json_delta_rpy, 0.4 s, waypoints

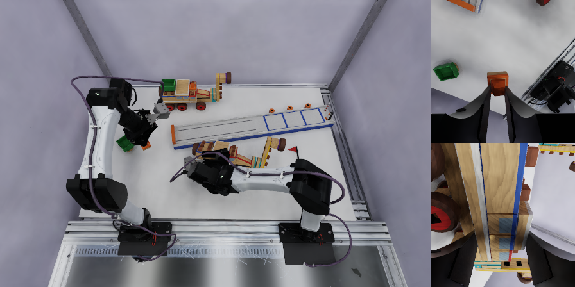R 259 7 128, 84 6 -54, 55 -9 83, 64. L 266 288 246, 16 -30 -94, -86 -51 2, 19. Camera -173 15 960, 51 2 -86, 1 -100 -2

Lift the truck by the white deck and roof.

{"right": {"position": {"x": 11.9, "y": 25.2, "z": 27.4}, "rotation": {"roll": -1.6, "pitch": -22.3, "yaw": 3.7}, "grip": 0.27}, "left": {"position": {"x": -0.2, "y": -0.2, "z": 0.0}, "rotation": {"roll": 0.4, "pitch": -0.1, "yaw": -0.1}, "grip": 0.00}}
